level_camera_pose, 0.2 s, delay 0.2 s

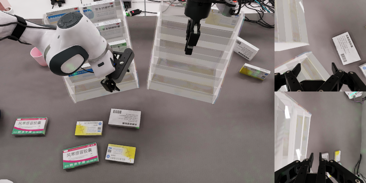R 159 508 470, -8 93 -37, -13 -38 -92, 20. L -84 669 456, 31 95 8, -43 21 -88, 89. Camera 799, -3 86 52, 100 4 0
R540627367492593463487462408020 L479667364531595508457521412089

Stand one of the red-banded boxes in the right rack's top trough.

R527635358492587451492450414021 L457664358526596504484508402088
